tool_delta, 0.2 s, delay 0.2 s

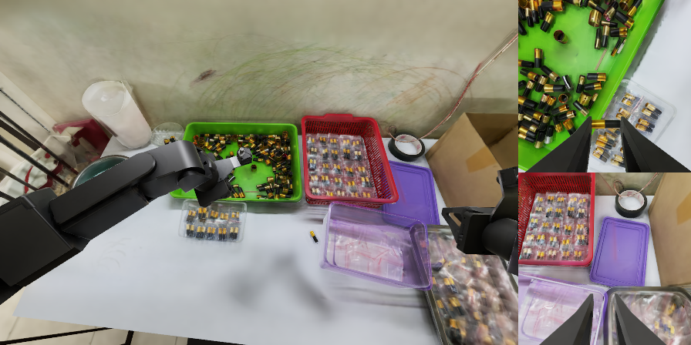R 366 416 152, 2 75 66, 100 0 -4, 20. L -85 497 241, 27 95 16, 41 4 -91, 28. Base. Camera 593, 0 86 50, 100 0 0

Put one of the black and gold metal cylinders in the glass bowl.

R500500500500500500501 L467398497502491504489 B500500500
